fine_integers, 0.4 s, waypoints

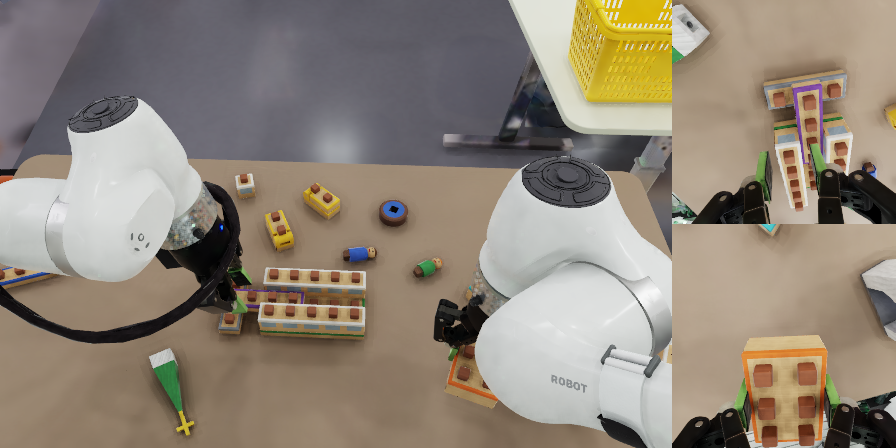R 332 -205 102, 0 0 -100, -31 -95 0, 64. L 423 126 94, 0 -25 -97, 100 0 0, 39. Camera 12 -32 778, 62 3 -78, 4 -100 0
33174,-20521,10239,-30987,4916,-3,6446,42279,12591,9428,20834,20832,-2637,3878

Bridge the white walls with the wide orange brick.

35930,-16664,13125,-31166,3845,72,2506,42273,14157,9580,20823,20842,-2616,3864
